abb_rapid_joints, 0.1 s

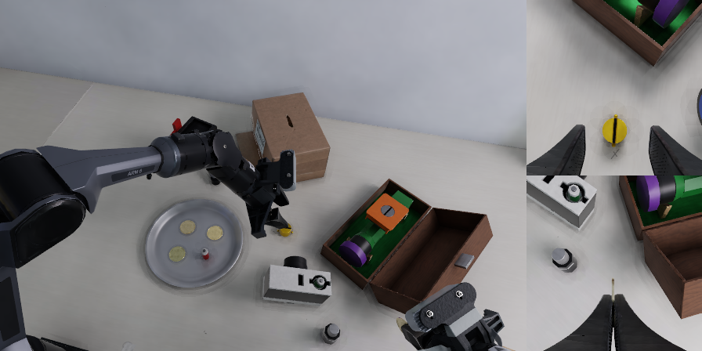R joints -23 50 -27 34 59 -75, 176 -241 151, 41 39 -83, 70 -72 1, 1. L joints -31 118 -80 -40 42 77, 363 -10 85, 12 -54 -84, -98 -19 -2, 44. Camera 1 -67 688, 58 15 -80, 25 -97 0
T_ROB_R: MoveAbsJ [-23.0,49.5,-26.9,34.3,59.1,-74.7], vmax, fine, tool0;
T_ROB_R: g_MoveTo 0.7;
T_ROB_L: MoveAbsJ [-30.8,117.7,-80.1,-40.4,41.8,77.2], vmax, fine, tool0;
T_ROB_L: g_MoveTo 43.9;

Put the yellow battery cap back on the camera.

T_ROB_R: g_MoveTo 0.0;
T_ROB_L: MoveAbsJ [-29.1,119.8,-79.9,-44.7,43.1,83.9], vmax, fine, tool0;
T_ROB_L: g_MoveTo 43.4;
